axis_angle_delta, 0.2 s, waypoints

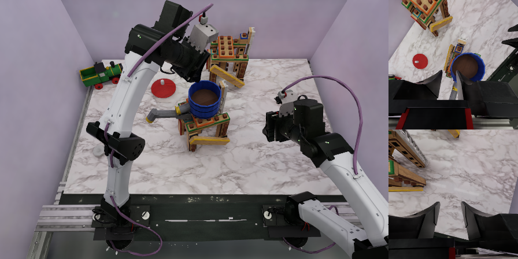R 267 -234 176, 73 19 -65, 26 -97 1, 58. L 386 42 321, 44 -54 -72, -78 -62 -1, 37. Camera -107 49 848, 48 -1 -88, -1 -100 0

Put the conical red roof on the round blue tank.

right position: 0.0 0.0 0.0; rotation: -0.12 0.99 0.01 0.3; gripper: 5.9
left position: 6.8 4.0 3.0; rotation: -0.41 -0.57 0.71 17.0; gripper: 3.7
